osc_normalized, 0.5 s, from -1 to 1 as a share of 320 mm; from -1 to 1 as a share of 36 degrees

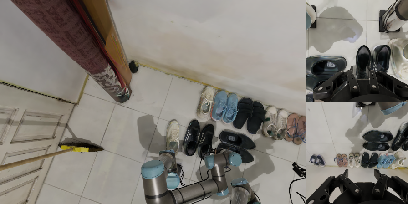R 373 -360 423, 49 -1 -87, -1 100 -2, 88. L 286 54 167, 1 4 -100, -2 100 4, 48. Camera 303 536 1481, 14 5 -99, 32 -95 0

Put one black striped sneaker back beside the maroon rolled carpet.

[0.000, 0.000, 0.000, 0.000, 0.000, 0.000, -1.00, 0.002, 0.001, -0.008, -0.004, -0.002, 0.002, -0.09]
